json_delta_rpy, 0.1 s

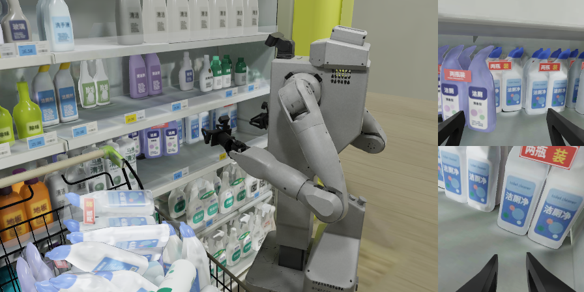R 328 -293 427, 98 1 -18, 5 -98 18, 27. L 391 143 506, 83 -52 22, -54 -84 2, 78. Camera -272 1676 1031, 35 -87 -34, -93 -38 0

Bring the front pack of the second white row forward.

{"left": {"position": {"x": 1.5, "y": -10.5, "z": 5.2}, "rotation": {"roll": -0.7, "pitch": -0.7, "yaw": -1.1}, "grip": 0.88}}
